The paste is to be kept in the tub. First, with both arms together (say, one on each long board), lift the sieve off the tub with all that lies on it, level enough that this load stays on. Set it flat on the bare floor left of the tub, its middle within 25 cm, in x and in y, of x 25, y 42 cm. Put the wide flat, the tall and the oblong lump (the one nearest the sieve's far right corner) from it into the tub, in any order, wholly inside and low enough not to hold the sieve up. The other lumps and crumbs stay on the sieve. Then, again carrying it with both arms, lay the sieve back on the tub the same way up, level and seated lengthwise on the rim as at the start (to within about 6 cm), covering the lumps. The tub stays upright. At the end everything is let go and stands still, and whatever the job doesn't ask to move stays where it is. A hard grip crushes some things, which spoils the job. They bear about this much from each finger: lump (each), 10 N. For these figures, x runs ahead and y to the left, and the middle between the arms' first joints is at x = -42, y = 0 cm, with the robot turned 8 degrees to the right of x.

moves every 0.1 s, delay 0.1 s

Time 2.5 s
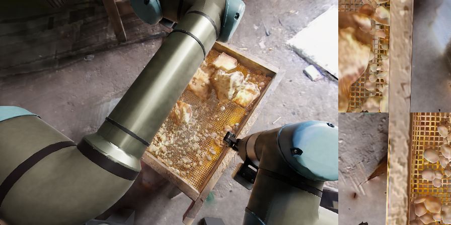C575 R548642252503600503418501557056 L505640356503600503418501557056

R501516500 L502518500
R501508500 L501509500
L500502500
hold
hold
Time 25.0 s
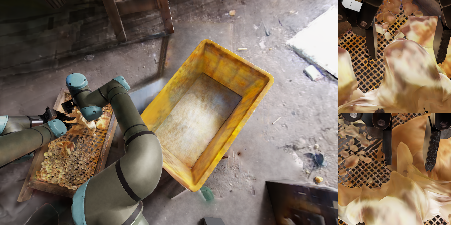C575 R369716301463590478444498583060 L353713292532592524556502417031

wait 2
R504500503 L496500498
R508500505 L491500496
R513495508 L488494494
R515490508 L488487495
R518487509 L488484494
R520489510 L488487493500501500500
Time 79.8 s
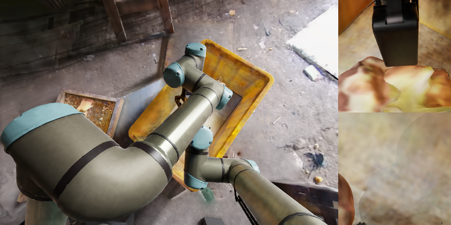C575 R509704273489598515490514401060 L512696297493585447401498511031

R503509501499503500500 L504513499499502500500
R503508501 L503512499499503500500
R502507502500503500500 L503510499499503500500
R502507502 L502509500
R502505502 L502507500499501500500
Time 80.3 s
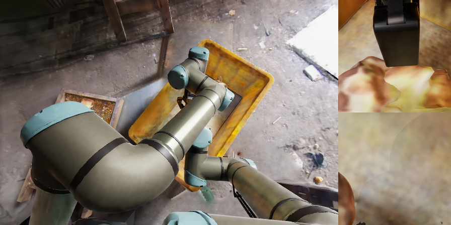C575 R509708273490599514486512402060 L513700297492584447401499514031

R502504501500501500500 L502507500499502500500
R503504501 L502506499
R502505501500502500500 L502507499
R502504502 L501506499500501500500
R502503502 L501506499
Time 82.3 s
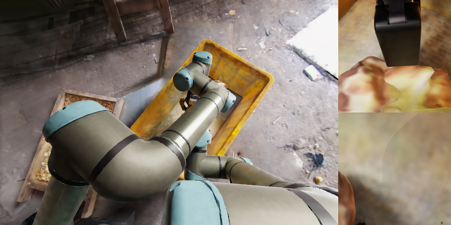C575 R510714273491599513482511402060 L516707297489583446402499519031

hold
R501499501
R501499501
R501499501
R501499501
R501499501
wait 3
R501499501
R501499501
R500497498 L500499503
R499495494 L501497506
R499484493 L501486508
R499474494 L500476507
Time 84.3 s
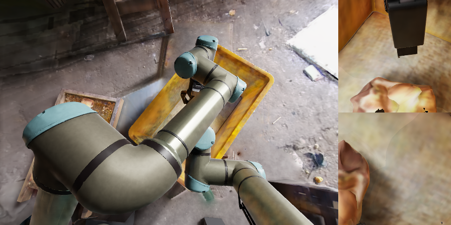C575 R510692270490599512495512401060 L517681300489584446402498518031

R500442498503479499500 L501419509504496500500
R496441499504477498500 L497419511504496500500
R491441499503476499500 L493419511504497500500
R471446500504472498500 L474428515504496500474
R455452501504470498500 L458437517505495500474
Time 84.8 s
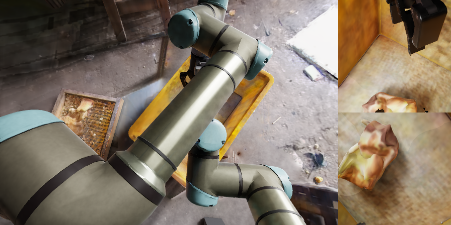C575 R507668269487598513528516405060 L515648304491586450401497513031

R434469501504471498500 L438463519505494500474
R427482502503474499500 L430481519506495500489
R420498502502478499500 L423505518505495500500
R421504503502481499500 L423512517504496500500
R421509503502483499500 L423519516503496500500
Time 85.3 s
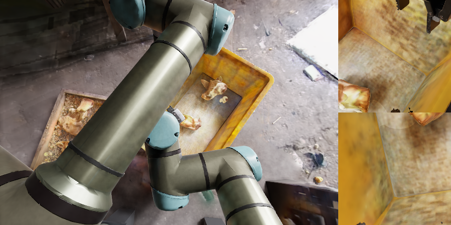C575 R476658269484598512564519426060 L486637311495590456400496504004

R421509503502482499500 L423519516504496501496
R421510503502482498500 L423519516504496501514
R421509503503482498500 L423519516504496500500
R421510503502483499500 L423519517504496500500
R421509503502482499500 L423520516504496500492
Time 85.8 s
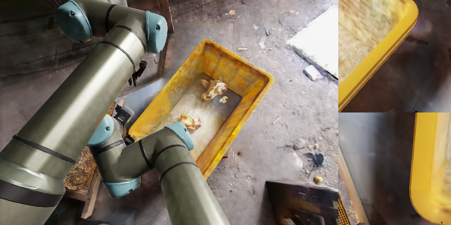C575 R439662270483598510583520447060 L452647317497592460400496498015

R421509503502482499500 L423520516504496501486
R421509502502482499500 L423521516504496500487
R421510503502483499500 L422522516504496500500
R421510503502482499500 L422522516503496500500
R421510503502482498500 L422522515503496501500
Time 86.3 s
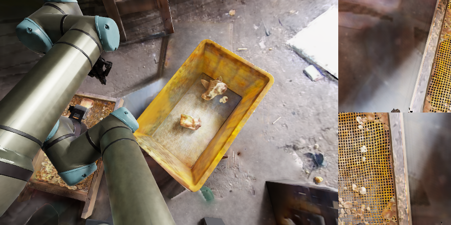C575 R402666270481598508594520473060 L416656323499594466400496491004

R421510503502482498500 L423521516504496501500
R421510503502483498500 L423521516504496501496
R422510503502482499500 L423521517504496500514
R423511503502482499500 L422523516504496500500
R425515503502482499500 L423524515504496500500
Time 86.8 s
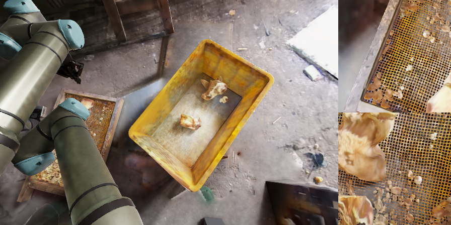C575 R366670270481598506598519502060 L381665329500596472401496484007

R434523504502483499500 L426532512504496501492
R442530506502484499500 L429537511504496501486
R460540507502486499500 L437546506504495500486
R471546508501488499500 L444549504504495500500
R490555509501490499500 L455556498504495500500
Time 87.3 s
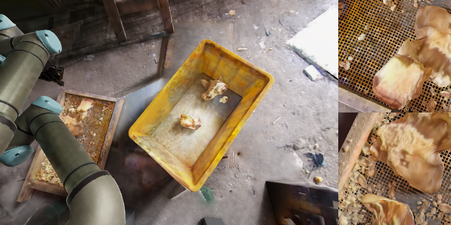C575 R339683272481598505595517527060 L350682333502598478403497477005

R498559510501491499500 L461558496504495501500
R512564511501493500500 L469562493504495501500
R518565512500495500500 L474563491504496500496
R523562511500496500500 L479560490504496500514
R522560510500496499500 L481557490503496500500
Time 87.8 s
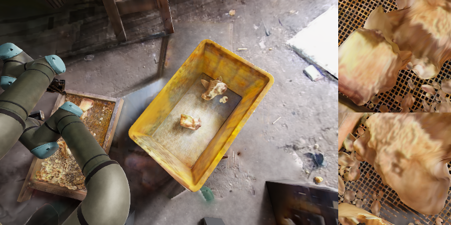C575 R341713277481598503591516539060 L334711330502599485405498470001

R517547508501497499500 L486544493502497500500
R513536506500498499500 L489534494502498500492
R507518503 L493516497501499500486
R505508502 L496508498500499500486
L499501499
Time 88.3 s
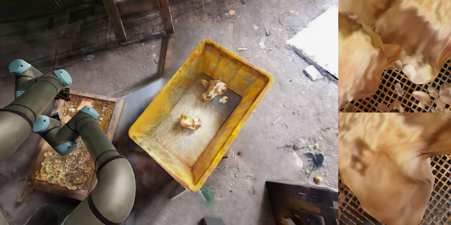C575 R346728279482598503589515542060 L330724328503599488406499467005

hold
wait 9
R499506497500500501500 L499509499501501500496
R497511494499501502500 L499517497501502500514
R496517490499502503500 L499526494
R496522487498502503500 L499529493500502500500
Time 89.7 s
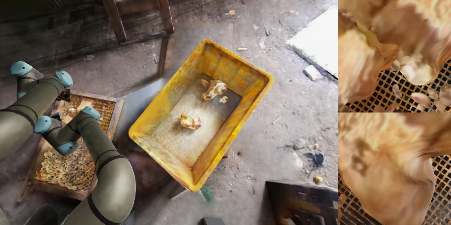C575 R346730278479598503590518541060 L329729327503599489405499468013

R498525489 L499528495500502500492
R498525493 L499525496500502500486
R499523496 L500520498500501500486
R499520498 L500516500
R500513498 L500509501
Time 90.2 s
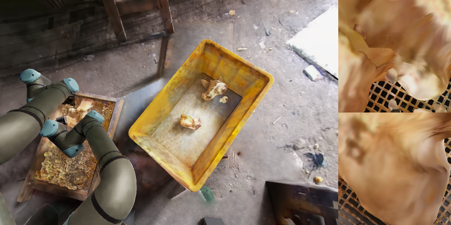C575 R345739275478597502590520540060 L329740325502599489405499469005

R500507499 L500503501
R501503499
R501503499
R501503498
R500502499
R500502499
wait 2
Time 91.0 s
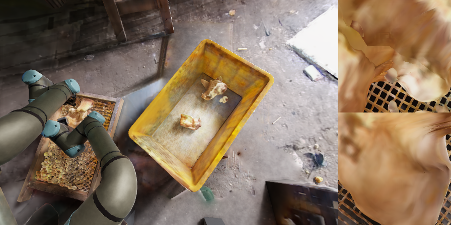C575 R345740275478597502590520540060 L329741325502599489405499470005

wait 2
R500501500 L500500501
R500502500 L500501501
R500503500 L500502500
R500502500 L501504499
R500502500 L501505499
R500502501 L501506498
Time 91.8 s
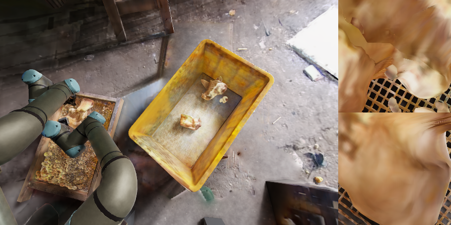C575 R345741275478598502590519540060 L329741326502599489405499470005

R500502501 L500505499
R500502501 L500505499
R500502500 L500504499
R500502500 L500504499
R499502501 L500504499
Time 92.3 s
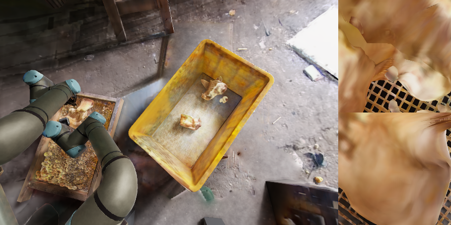C575 R345742275478598502590520540060 L329742326502599489405499470005

R500500500 L500500500
L500500500
R501499499
R500498500
R500497500
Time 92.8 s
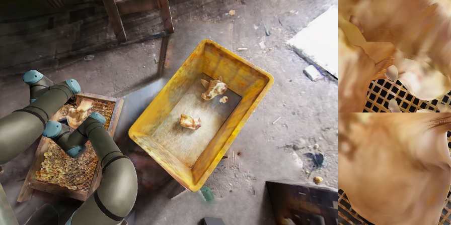C575 R345742275478597502590520540060 L329742326502599489405499470005

R499497501
R499496501
R499496502
R500498500
R499497501
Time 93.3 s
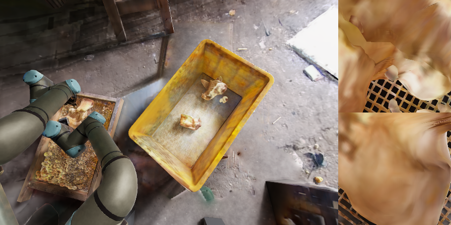C575 R345742275478598502590519540060 L329742326502599489405499470005

R499497501
R499497501
R499497501
R499498501
R499499501
R498499502 L501500498
R497500502 L501500497
